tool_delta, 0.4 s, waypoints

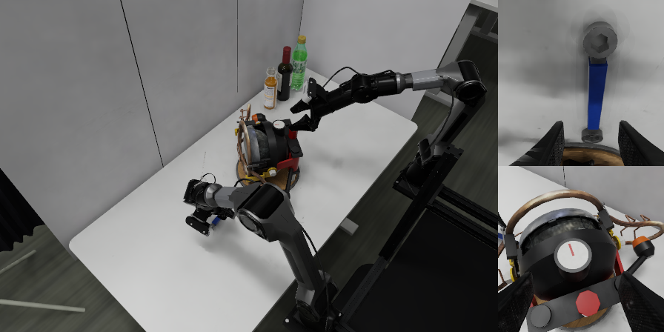R 137 802 811, -77 62 10, 14 2 99, 73. L -83 1001 615, 24 90 36, -83 0 55, 45. Camera 1054, 0 79 62, 100 0 0

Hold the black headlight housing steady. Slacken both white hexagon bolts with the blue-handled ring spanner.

R505499501500502500499 L499499500501499499500
